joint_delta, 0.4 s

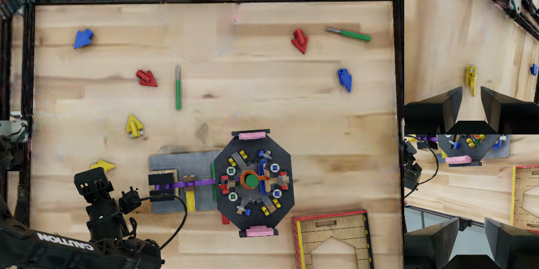R joints 45 102 111 -84 20 -50, -216 -153 273, 5 41 -91, 4 -91 -41, 33. L joints -31 117 71 -79 -19 -51, -62 244 52, 57 30 -76, 77 14 63, 26. Camera 3 -4 870, 5 3 -100, 0 -100 -3

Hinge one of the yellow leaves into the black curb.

R500500500500500500501 L503500489510497509501
